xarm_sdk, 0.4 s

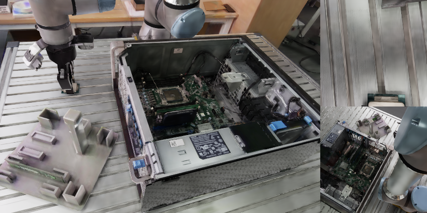R 216 -352 12, 0 0 -100, 99 -12 0, 46. Camera 760 -284 489, -62 30 -73, 30 95 13
arm.set_servo_cartesian([216.3, -352.5, 11.9, 179.7, 0.1, 83.2])
arm.set_gripper_position(445)

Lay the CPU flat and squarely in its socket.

arm.set_servo_cartesian([219.5, -351.0, 26.5, 179.8, -0.1, 83.1])
arm.set_gripper_position(292)
